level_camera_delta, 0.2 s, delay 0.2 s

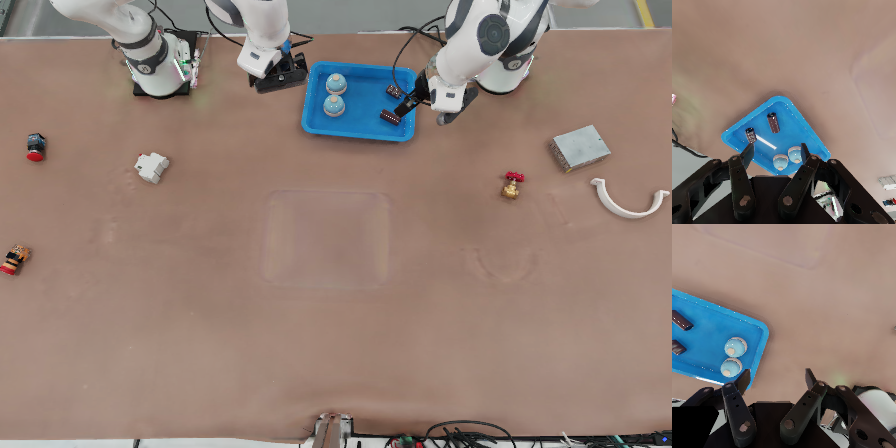R -161 859 696, -5 99 16, -96 0 -27, 83. L 170 885 657, -29 92 26, -67 0 -74, 72. Camera 1039, -2 94 34, 100 2 0

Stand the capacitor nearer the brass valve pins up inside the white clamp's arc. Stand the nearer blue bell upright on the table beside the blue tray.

R595558581505494501501 L476559606507482508494
